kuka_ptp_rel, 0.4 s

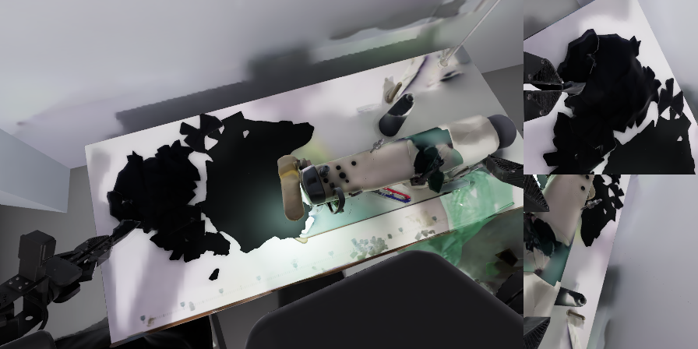R joints 33 -23 -78 -154 -18 74 80, 261 -430 323, 73 33 -59, 39 -92 -4, 108. L joints 30 35 29 -132 0 51 -62, 337 363 112, 49 -41 -77, -64 -77 0, 9. Camera 157 47 823, 31 -10 -95, -30 -95 0

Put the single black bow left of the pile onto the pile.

L: PTP_REL {A1 0.28, A2 0.42, A3 0.34, A4 -0.45, A5 0.21, A6 -0.35, A7 -0.62}
L: GRIP(0.0)
